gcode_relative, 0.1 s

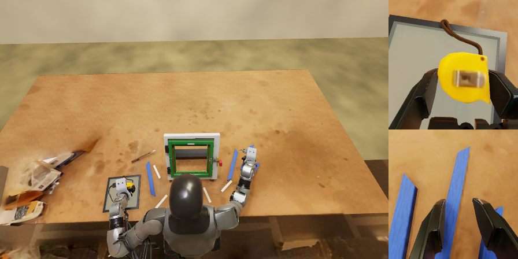R 358 -353 46, 68 -27 -69, -29 -95 9, 33. L 181 361 25, 62 15 -77, 26 -97 1, 57. Camera -81 -14 1034, 55 0 -84, 0 -100 0

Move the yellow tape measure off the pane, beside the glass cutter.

T1 G91 G1 X-5.4 Y5.6 Z0.6 A-2.1 B1.6 C6.6 S32.3
T2 G91 G1 X0.3 Y0.8 Z9.0 A0.0 B0.1 C0.2 S15.7
